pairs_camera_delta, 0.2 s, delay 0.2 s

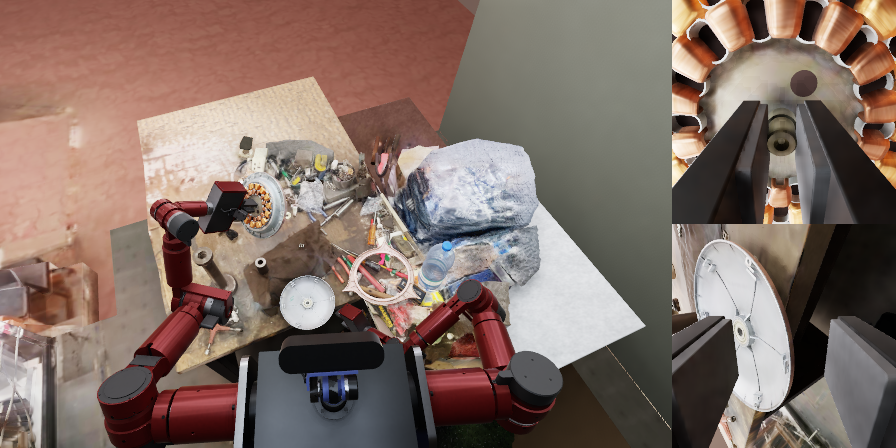R 25 325 1269, -50 -9 86, 47 80 36, 38. L -259 -55 1108, 57 -8 82, -49 76 42, 11. Camera 1315, 0 -53 -85

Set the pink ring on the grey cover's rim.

R: position x=+19 y=-13 z=-18 rotation rx=-0.9 ry=+0.3 rz=-0.7 grip=-1 | L: rotation rx=+0.0 ry=+0.1 rz=+0.0 grip=-11
